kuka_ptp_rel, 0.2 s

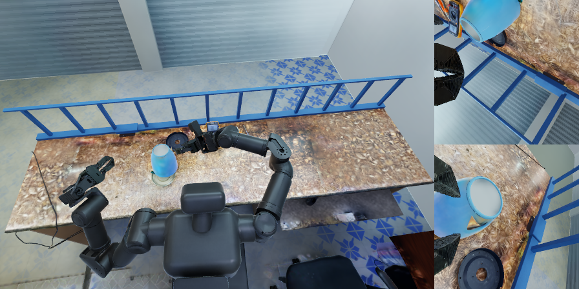R joints 86 -150 -88 -97 -119 33 -14, 486 142 216, 26 74 -62, 74 -56 -37, 54. L joints 13 32 64 -145 174 -33 86, 359 440 349, 85 -23 -47, 51 53 67, 0. Camera -157 -43 1292, 52 -3 -85, -4 -100 0

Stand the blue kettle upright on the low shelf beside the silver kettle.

R: PTP_REL {A1 1.21, A2 -6.37, A3 -1.31, A4 3.50, A5 -3.08, A6 -0.26, A7 -2.51}
R: GRIP(55.1)
